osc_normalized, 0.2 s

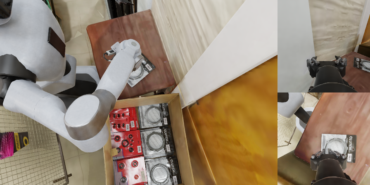R 369 -45 20, -6 3 -100, 72 69 -3, 13. L 418 331 154, 92 -26 -30, -27 -96 1, 90. Camera 422 -354 976, 0 22 -98, 100 -2 0

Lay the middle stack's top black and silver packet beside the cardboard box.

[0.003, -0.005, 0.001, 0.011, -0.012, 0.006, 0.34, 0.000, 0.000, 0.000, 0.000, 0.000, 0.000, -1.00]
